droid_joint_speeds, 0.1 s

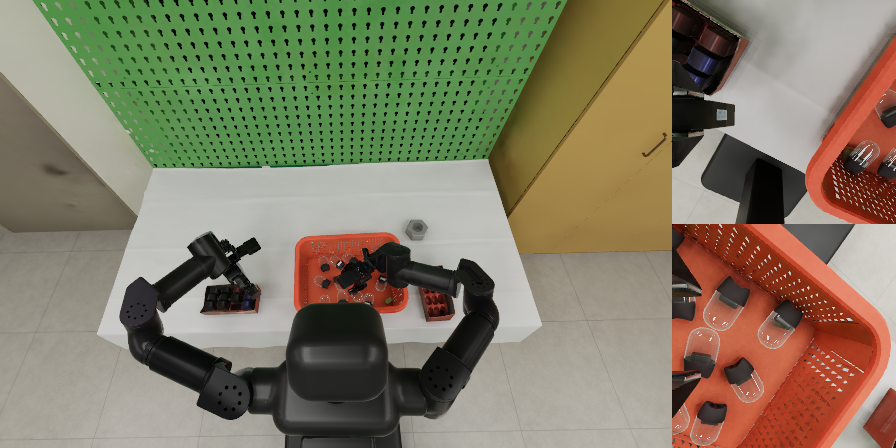R joints -76 -41 101 -104 -13 17 47, 420 -31 144, -1 43 -90, 80 54 26, 53. L joints -108 68 -122 -104 50 59 -61, 378 341 204, -22 -32 -92, -79 -49 36, 22. Camera -89 -21 1403, 53 3 -85, 1 -100 -2

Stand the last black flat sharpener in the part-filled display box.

[-0.06, -0.03, 0.08, 0.09, 0.65, -0.30, 0.41, 0.49, -0.22, 0.26, -0.27, -0.33, -0.74, -0.31, -0.19, 1.00]
